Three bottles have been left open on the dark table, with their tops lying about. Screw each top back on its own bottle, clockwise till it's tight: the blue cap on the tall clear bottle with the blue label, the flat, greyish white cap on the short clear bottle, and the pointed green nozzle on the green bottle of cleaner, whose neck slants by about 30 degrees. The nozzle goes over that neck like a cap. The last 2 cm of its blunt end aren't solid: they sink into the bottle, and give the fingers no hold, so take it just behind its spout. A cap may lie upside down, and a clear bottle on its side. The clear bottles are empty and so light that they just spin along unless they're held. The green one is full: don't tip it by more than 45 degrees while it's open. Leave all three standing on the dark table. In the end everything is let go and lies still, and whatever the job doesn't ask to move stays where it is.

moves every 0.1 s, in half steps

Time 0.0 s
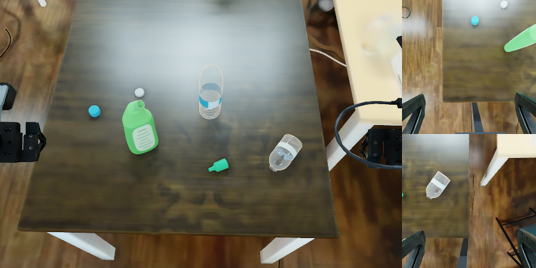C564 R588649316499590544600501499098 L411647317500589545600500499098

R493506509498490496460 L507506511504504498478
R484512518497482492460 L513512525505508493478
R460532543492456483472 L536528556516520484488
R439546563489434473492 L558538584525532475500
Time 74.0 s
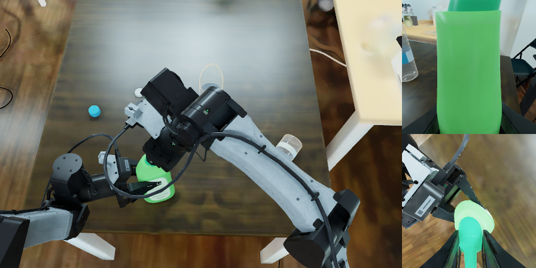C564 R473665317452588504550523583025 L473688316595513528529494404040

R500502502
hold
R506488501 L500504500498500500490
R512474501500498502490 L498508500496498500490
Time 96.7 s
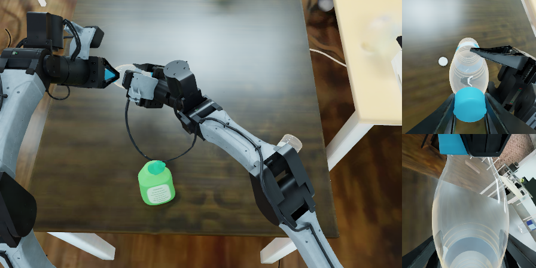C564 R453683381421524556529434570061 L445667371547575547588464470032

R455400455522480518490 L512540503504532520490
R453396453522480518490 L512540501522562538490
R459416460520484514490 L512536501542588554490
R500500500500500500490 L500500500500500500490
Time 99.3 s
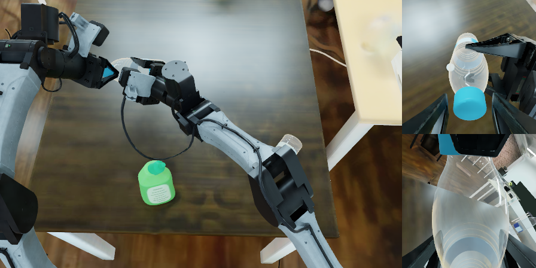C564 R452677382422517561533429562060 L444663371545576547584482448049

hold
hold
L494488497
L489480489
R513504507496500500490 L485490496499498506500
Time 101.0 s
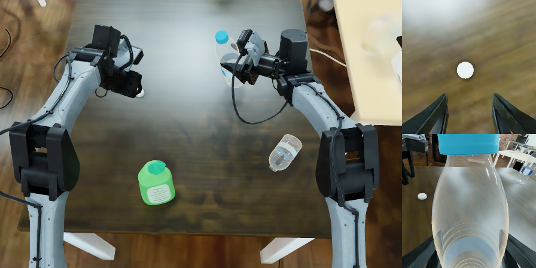C564 R520683401417525549546480587060 L449704388520591537593494463049

R632494491472476541490 L490524517501494510500
R621510489478474539490 L491520507499496508500
R613524484480474534490 L492522505499496508500
R572530478485476526490 L492522505499496508500
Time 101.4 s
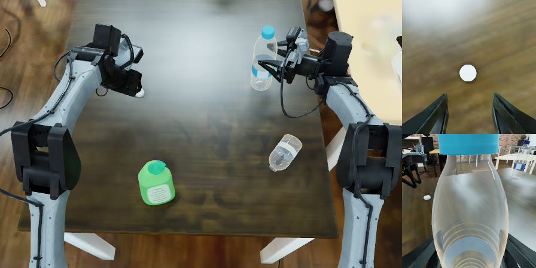C564 R544686403412514545545499589060 L449704389519591537593496464049

R536530476492478517490 L492522505499496508500
R506524479497480510490 L494522505499498508500
R484528482499484506490 L494522505499498506500
R482528484496486504490 L494522505499498506500
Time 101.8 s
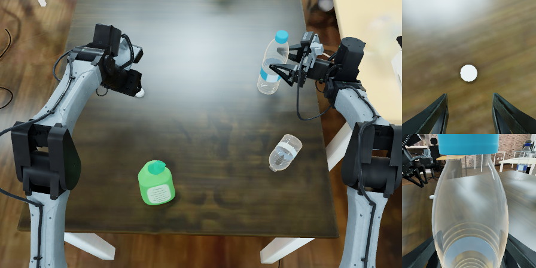C564 R550687402409509540540500591060 L448704389518591538593496464049

R484526486492490503490 L494522505499498506500
R487526487492492503490 L494522505499498506500
R487526487490492503490 L494522505497498506500
R487526487490492503490 L494522503497498506500
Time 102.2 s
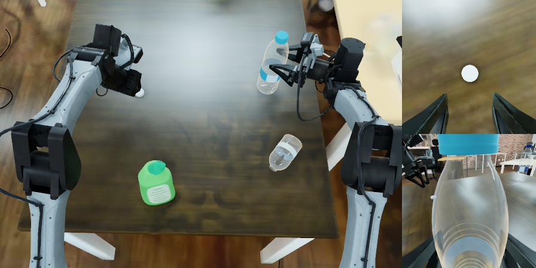C564 R549687402408508539540500592060 L448705389518591538593497464049

R487526487490492501490 L496520502
R487526489492494501490 L498516502
R487526489492494501490 L498512502
R487526489490494501490 L498512502
R487526489490494501490 L498512502
R487526489492494501490 L498512502
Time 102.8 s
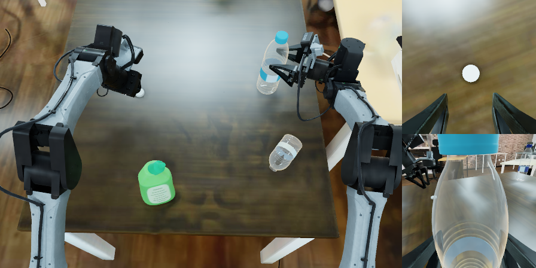C564 R549687402408508539539500592060 L448706390517591538593498464049

R487526489492494501490 L498512502
R487526489492494501490 L498512500
R487526489490494501490 L500508496
R487526489492494501490 L500504496
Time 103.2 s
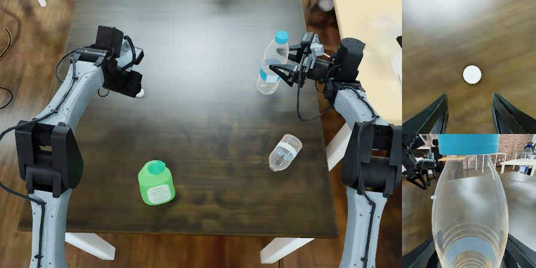C564 R549687402408508539539500592060 L448707390516591537594498465049

R487526489492494501490
R487526489490494501490
R487526489490494501490
R487526489490494501490
R487526489490494501490
R487526489490494501490
R489526489490494501490
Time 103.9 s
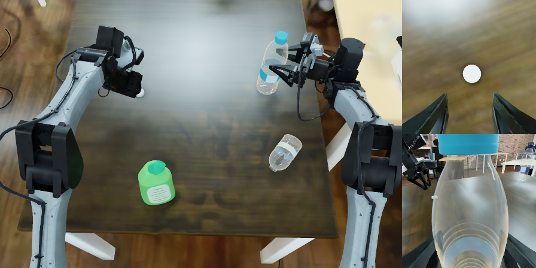C564 R549687401408508538539500592060 L448707390515592537594498465049

R489524491490496501490
R491524493490496501490
R491524495490498501490
R491524495490498501490
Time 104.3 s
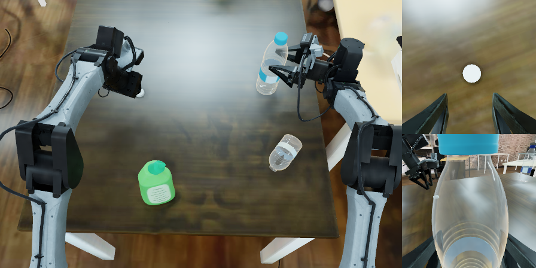C564 R549687401408508537537499593060 L448707390515592537594498465049

R494524497490498501490
R494524497490498501490
R498516498494500501532
R504506500498502500532
R504504502498502500521
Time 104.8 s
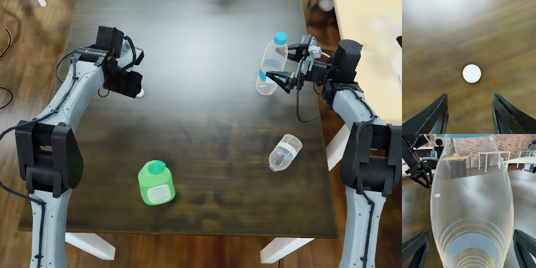C564 R548690401407509537537502593090 L448707390515592537594498465049

R506492501
R514492496502502500500
R521496490498500500500
R560484477500502500500
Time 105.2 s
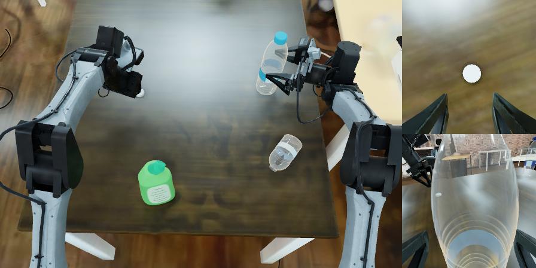C564 R548692399407509536536505593091 L448707390515592537594498465049

R593464466
R579430449472520501500
R550386438442538500500
R499370418419550497500
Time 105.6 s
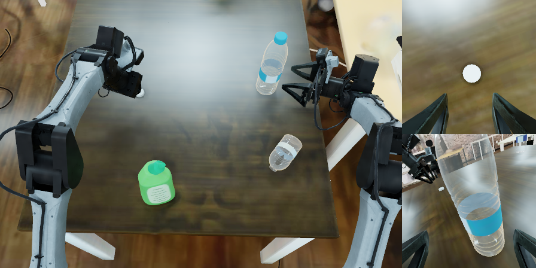C564 R560693391411518542545530584091 L448707390515592537594498465049

R466376411409556494500
R467440403396564489493
R487506401384572489493
R515558398377582481495
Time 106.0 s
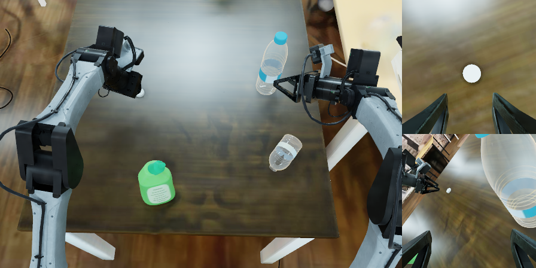C564 R551682376423544547564560547084 L448707390515592537594498465049

R534578390376588473500
R547566378385590464500
R554548369396588455500
R564530368412582449500
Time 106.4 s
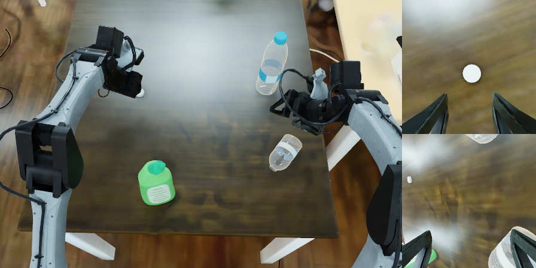C564 R553695358449580532580557482084 L448707390515592537594498465049

R570518371424576446500
R567506398447560454500
R560494421463548460500
R545482453483532472500
